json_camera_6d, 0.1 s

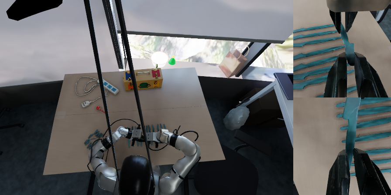R 60 283 924, -21 47 86, 5 -87 49, 9. L -10 274 914, 86 39 33, -17 83 -53, 10. Camera 1021, 1 -47 -88
{"right": {"position": [0.060, 0.283, 0.924], "rotation": [-0.977, -0.142, -0.160, 0.046, -0.871, 0.489], "gripper": 0.009}, "left": {"position": [-0.010, 0.274, 0.914], "rotation": [0.478, -0.398, -0.783, -0.171, 0.832, -0.527], "gripper": 0.010}}

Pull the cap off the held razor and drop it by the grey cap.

{"right": {"position": [0.059, 0.283, 0.924], "rotation": [-0.976, -0.143, -0.165, 0.045, -0.872, 0.487], "gripper": 0.000}, "left": {"position": [-0.024, 0.270, 0.908], "rotation": [0.479, -0.398, -0.782, -0.170, 0.832, -0.528], "gripper": 0.000}}
